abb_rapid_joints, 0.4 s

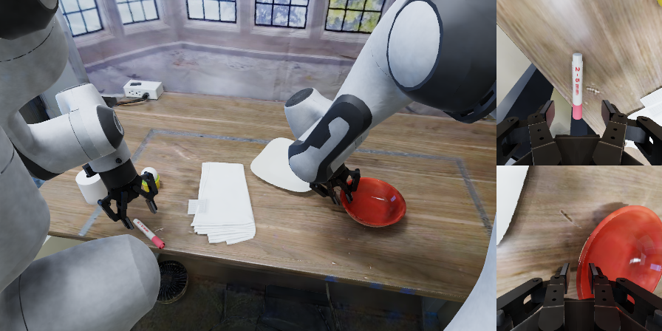R joints 18 25 2 -125 -37 134 4, 506 -149 45, 0 -44 -90, 0 -90 44, 24. L joints 37 6 -15 -151 -16 138 -68, 343 348 66, -18 -29 -94, 84 -54 0, 57. Camera -120 -2 703, 73 13 -67, 17 -99 0
T_ROB_R: MoveAbsJ [17.6,25.4,1.6,-124.7,-37.1,134.4,4.0], vmax, fine, tool0;
T_ROB_R: g_MoveTo 24.1;
T_ROB_L: MoveAbsJ [36.6,5.5,-15.1,-150.7,-15.5,138.5,-68.0], vmax, fine, tool0;
T_ROB_L: g_MoveTo 57.4;

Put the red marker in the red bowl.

T_ROB_R: MoveAbsJ [17.4,20.6,2.6,-125.8,-34.9,131.2,1.7], vmax, fine, tool0;
T_ROB_R: g_MoveTo 35.8;
T_ROB_L: MoveAbsJ [36.1,11.6,-15.5,-151.7,-15.0,145.6,-67.2], vmax, fine, tool0;
T_ROB_L: g_MoveTo 37.7;
